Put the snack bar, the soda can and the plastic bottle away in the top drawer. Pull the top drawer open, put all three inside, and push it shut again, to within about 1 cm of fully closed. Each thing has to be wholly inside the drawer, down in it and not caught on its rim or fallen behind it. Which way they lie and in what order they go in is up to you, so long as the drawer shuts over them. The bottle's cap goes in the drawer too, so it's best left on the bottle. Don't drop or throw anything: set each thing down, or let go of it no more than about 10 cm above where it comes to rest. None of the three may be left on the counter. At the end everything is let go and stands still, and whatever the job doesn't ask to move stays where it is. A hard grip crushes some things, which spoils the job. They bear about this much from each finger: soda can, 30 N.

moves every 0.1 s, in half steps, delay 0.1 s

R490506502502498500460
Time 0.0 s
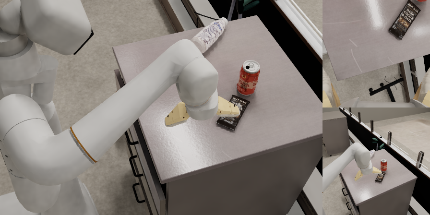C553 R525724406515596525402517494168e424683368

R480512502502498500460
R473512499502498500460
R472512502504498499460
R472512502504498499460
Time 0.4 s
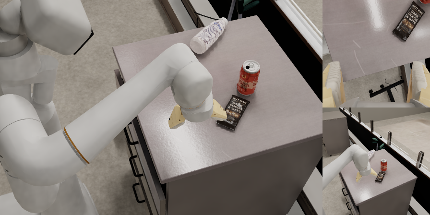C553 R522726407515595527402517493115e420683367

R471512500502498500460
R474512501502498500460
R480510500502498498460
R480510500504498497466
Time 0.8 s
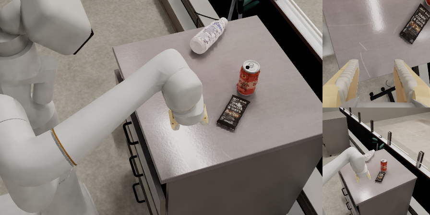C553 R517729408514594529402518491054e414682367

R474512501504498499482
R471512500502498500494
R474512501502498500500
R474512501504498499500
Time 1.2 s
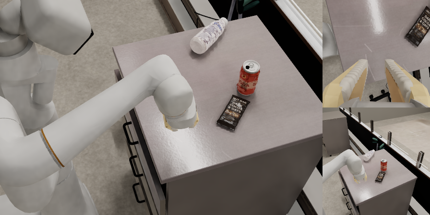C553 R512732408514594532402518490028e408682367

R474512501
R472512502504498499500
R478510502
R479510498
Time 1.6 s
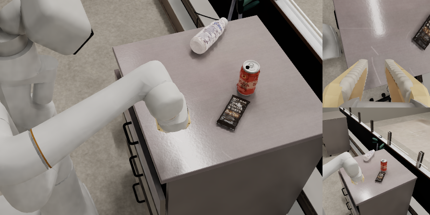C553 R507735409514593535402519489028e403681367

R476512503502498500500
R474512503504496499500
R474512501
R474514501504498497500
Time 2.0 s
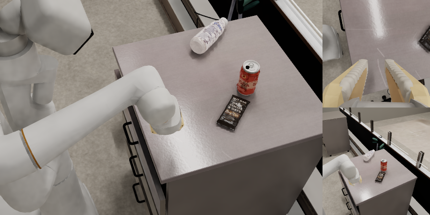C553 R503737409514592537403519488028e398681368

R472514502
R471512500502498500500
R480508502
R480510502502498500500
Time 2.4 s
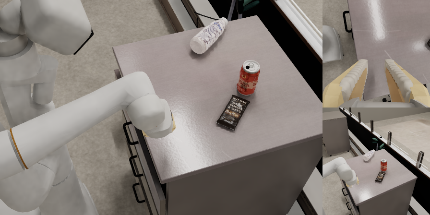C553 R497740410514591539403520486028e392681369

R476512503504498499500
R474514501
R474514501504498499500
R472512504
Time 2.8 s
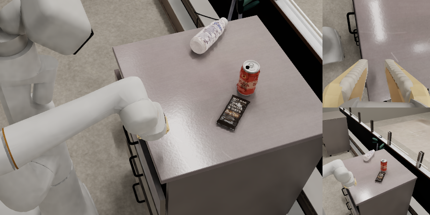C553 R493743410513590541403521485028e387681370

R474512501502498500500
R474512501504496497500
R480510500
R480510500
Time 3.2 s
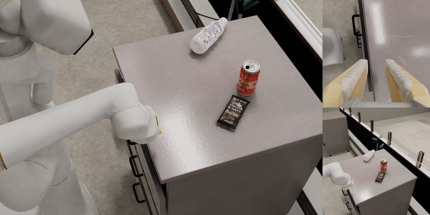C553 R488746411513589544404522483028e382681371

R476512503502498500500
R474514503
R474514501504498499500
R474514503
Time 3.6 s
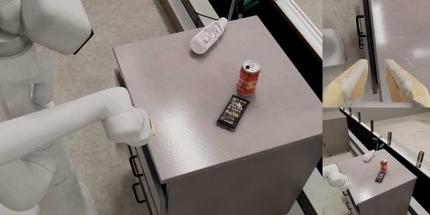C553 R483748412512588545404522482028e377682373

R476514501504498499500
R474512503
R480510500
R483514505502498498500
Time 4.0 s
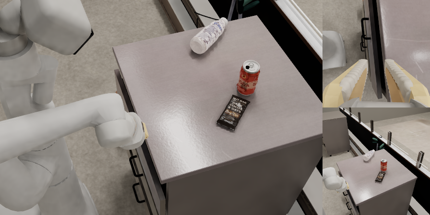C553 R478751412512587547404523482028e373682374

R486518511504496499500
R484522511504498499500e489506494
R484522513504498499500
R483520516504496499500
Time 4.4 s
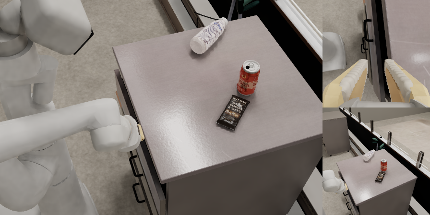C553 R475755414512586550405524481028e370683374

R485520515504496499500
R484522513
R488516511502496498500
R492516512
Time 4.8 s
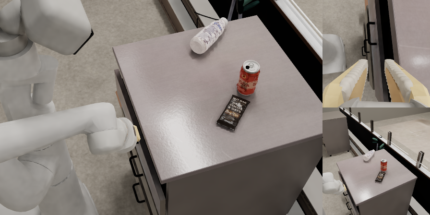C553 R472759417511585552405525479028e369684374

R495520515502498500500
R496524519502496500500
R496524519504496499500
R494524520
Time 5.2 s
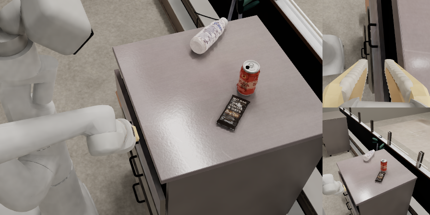C553 R472763420511584554406527478028e369684374

R493524518502498500500
R496522519502496500500
R497518515
R495518515502496502500
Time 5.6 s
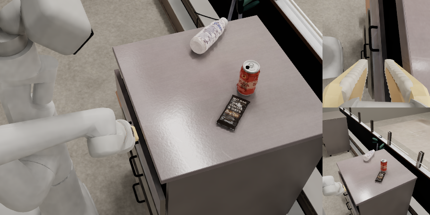C553 R471768423511583555407527477028e370684373

R495522517
R495526517504498499500
R495526517
R493524518502496500500
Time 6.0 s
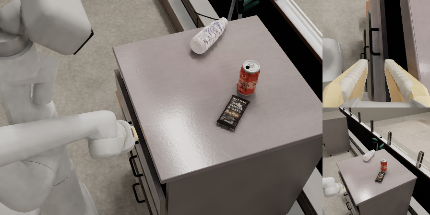C553 R470772426510581558407528477028e372684373

R494522520
R496524519502496500500
R497520515
R495520513502498502500
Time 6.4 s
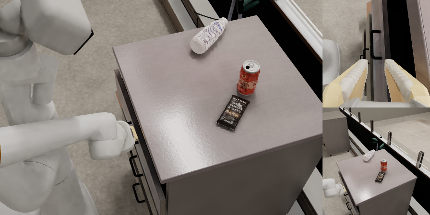C553 R469777430509580559408529475028e374684372

R495522517504498501500
R495526517504496499500
R493526518
R493526518502496502500
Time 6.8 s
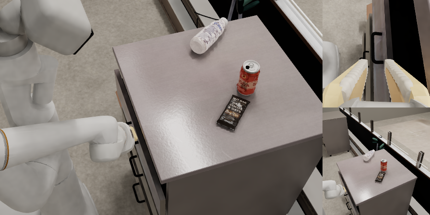C553 R469781433509579561408530475028e377683371

R496524519
R496526519502496500500
R495520513
R494522511
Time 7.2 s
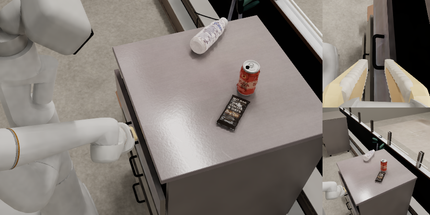C553 R468785437508578563409531473028e381683371

R497524515
R497526517502498502500
R497528515
R497530515
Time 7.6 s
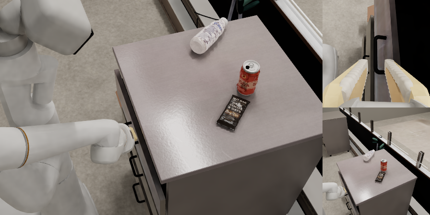C553 R468790439508577564409531473028e385682371

R497528515
R497526515
R496522513500498500500
R498522513
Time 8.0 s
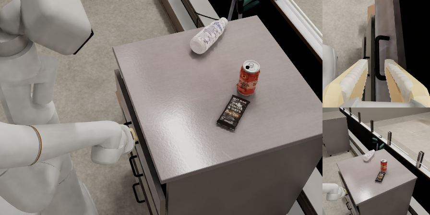C553 R468795442508577564409531473028e391682371

R498526513
R498528513
R499518504500498502472
R498508498500500502472
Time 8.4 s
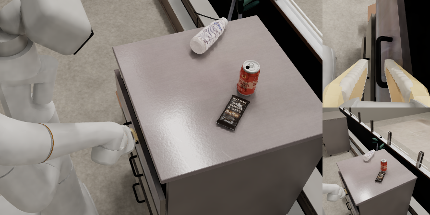C553 R468799445508576564409532472021e396681372

R498502498500500502486
R497504496498500502492
R497504496498500500492
R498504498500500500492
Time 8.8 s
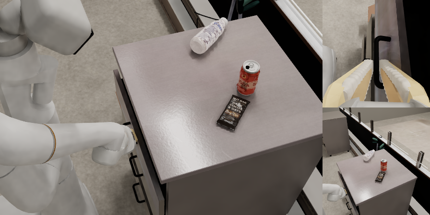C553 R468799445507576564409531473009e397681372

R487504495
R474504491498500502492
R467502488
R465502489499498504492
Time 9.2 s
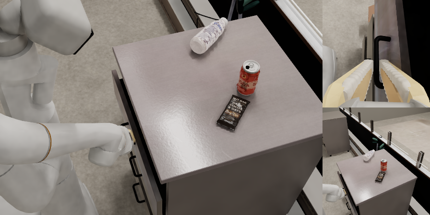C553 R465799444507576564409531473009e394681373

R467502488
R467502488499500504492
R467502488
R476502491
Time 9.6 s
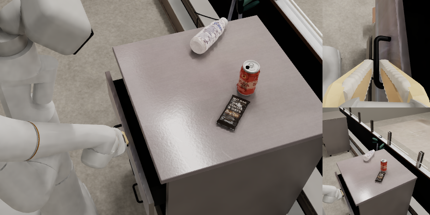C553 R459799442505577564408529473009e387681374

R476502491498500502492
R473502489
R467502488498500502492
R469502488496500503492
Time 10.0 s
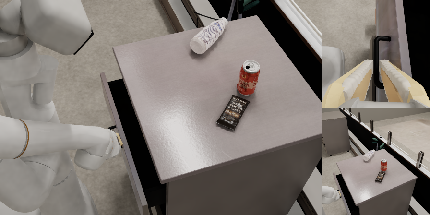C553 R454799441504577564408528473009e381682377

R469502490
R469502490
R469502488498498502492
R476502491
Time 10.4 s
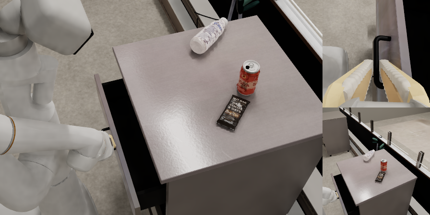C553 R448799439503578563408526472009e374683380

R478502492
R476502491498500502492
R473502489
R476502493
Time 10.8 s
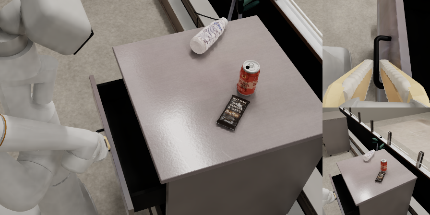C553 R444800438501578563407524472008e368683382

R480502492
R480502492498500502492
R482502493
R485502495
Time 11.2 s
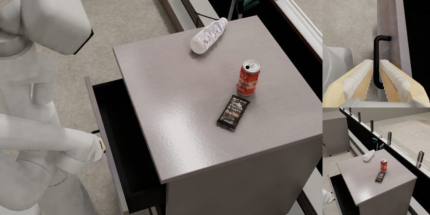C553 R440800436501578563407524472008e364684385

R487500495
R487500495
R487502495
R489502496498500502492
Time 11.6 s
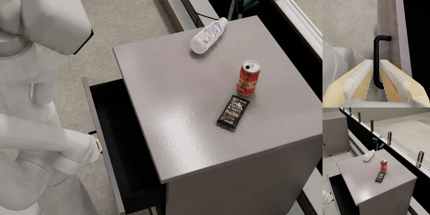C553 R438800436500578562407523472008e361685387

R489500496
R489500496
R491500496
R493500497
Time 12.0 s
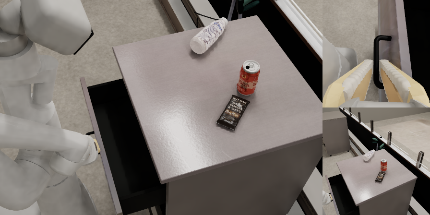C553 R436800435499578562407522472008e359685388

R493500497
R491500496
R489500496
R489500496
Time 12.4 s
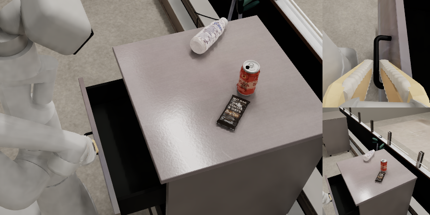C553 R434800435499578562407522472008e357686389

R491500496
R495500497
hold
hold
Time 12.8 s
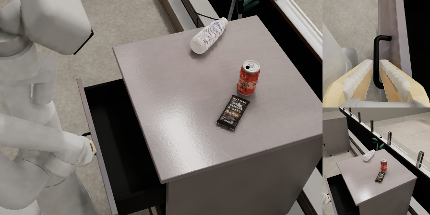C553 R433800434499578562407522471008e355686391

hold
R500500500498500500514
R500500500498500502512
R502500502500500500509
R503498505
R503498504
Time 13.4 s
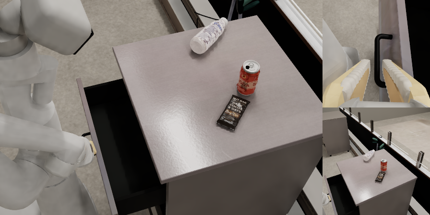C553 R432800433499579561407521471019e355687391

R501498504
R504486501
R505476497
R507470495
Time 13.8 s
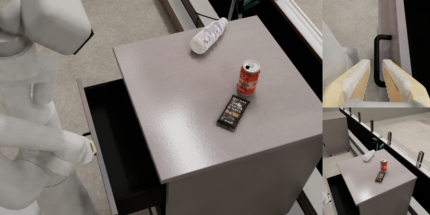C553 R433799433499579561406520472019e354687390

R507470496500502500500
R509470496
R509470496
R507472495
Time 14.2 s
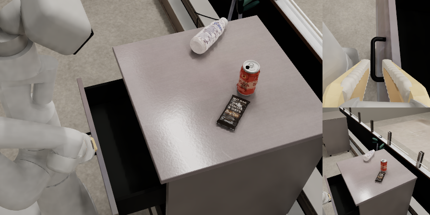C553 R434793432499579561406520473019e350689389

R503478495
R507480496500502500507
R512478498498504500507
R514476499
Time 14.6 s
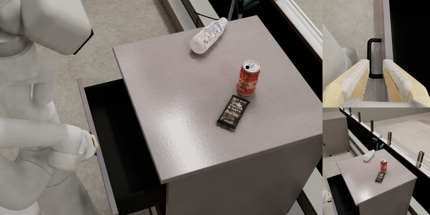C553 R436788431500579561406520473024e348690388

R514476499498504502500
R514478499
R516476499500504502500
R516476497
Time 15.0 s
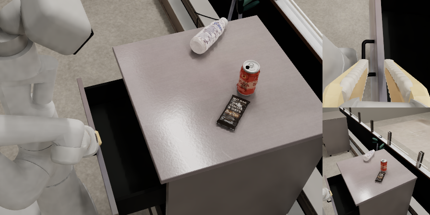C553 R439783431501580560405520476026e348689388

R514478497498504502500
R508486498
R510486500498504500507
R516482499498504502507
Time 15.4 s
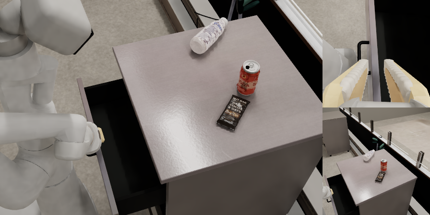C553 R442779431502580559404519478027e349688388

R518478500498504502505
R516480501498504502500
R516480499498504502500
R518480498498504502500
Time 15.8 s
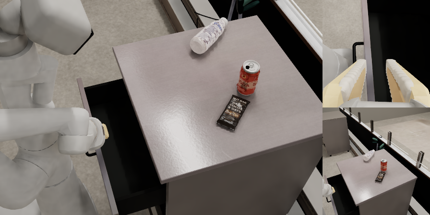C553 R446774432503581558404518480033e351687388

R518480500498504502500
R516480501498506502500
R510488498
R510488498498502502506
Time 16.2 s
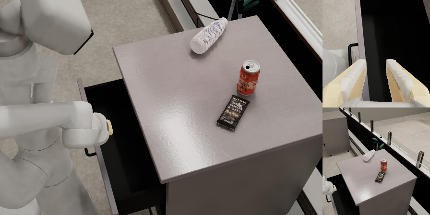C553 R450770432504582557403517483033e353686388

R514484499496504503506
R518480500
R518480498498504502500
R518480498498506502500
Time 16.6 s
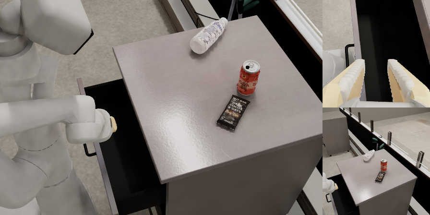C553 R453766432505583556402516486039e355685387

R516480499
R516480499498504502500
R518480498499506504500
R512488500
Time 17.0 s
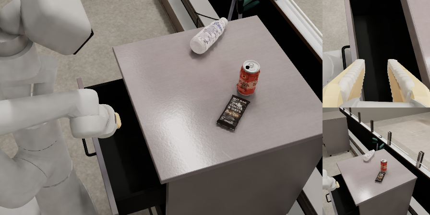C553 R457761433506583555402515489039e357684387

R514490497498502502508
R518488498496504503508
R520484500498506502500
R520484500498504502500
